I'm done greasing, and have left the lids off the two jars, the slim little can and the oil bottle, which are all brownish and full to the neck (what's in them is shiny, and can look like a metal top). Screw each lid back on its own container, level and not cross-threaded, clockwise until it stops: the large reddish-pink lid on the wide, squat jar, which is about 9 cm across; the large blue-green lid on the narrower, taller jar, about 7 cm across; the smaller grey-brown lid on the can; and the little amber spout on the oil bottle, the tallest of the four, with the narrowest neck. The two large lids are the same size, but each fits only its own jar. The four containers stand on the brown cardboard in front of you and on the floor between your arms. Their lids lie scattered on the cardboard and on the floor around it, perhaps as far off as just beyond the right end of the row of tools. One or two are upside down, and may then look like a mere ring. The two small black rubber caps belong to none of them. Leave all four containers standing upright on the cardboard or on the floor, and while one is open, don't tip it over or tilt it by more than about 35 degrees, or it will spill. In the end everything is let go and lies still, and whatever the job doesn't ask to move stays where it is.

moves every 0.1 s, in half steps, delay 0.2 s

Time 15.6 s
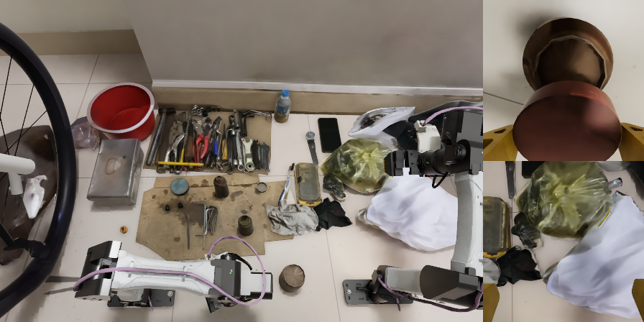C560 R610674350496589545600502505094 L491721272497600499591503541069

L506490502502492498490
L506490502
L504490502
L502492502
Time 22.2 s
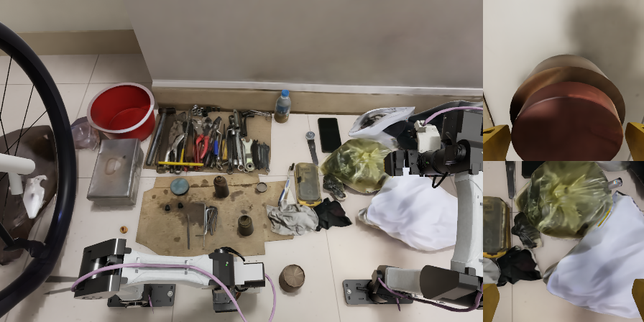C560 R610674350496589545600502505094 L488732279500600500507500400084

L500494500500454500500
L500492500500410500500
L502492498500370500500
L504492498500350498500
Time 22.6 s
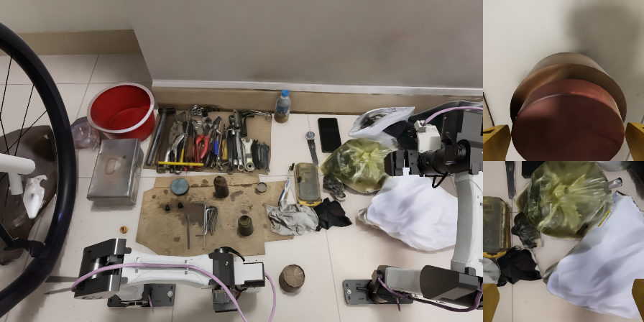C560 R610674350496589545600502505094 L487732279499600500515501401084

L506492498500386498500
L506492498500426498500
L506492498500460498495
L506492498500478498495
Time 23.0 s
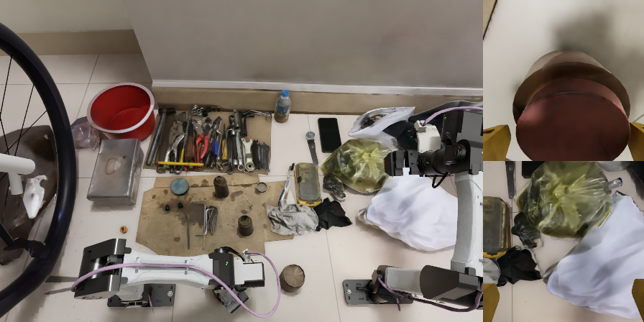C560 R610674350496589545600502505094 L487732278498600500566502425084

L506492498500488498494
L506492498500492498494
L508492498500496496494
L506492500500498498494
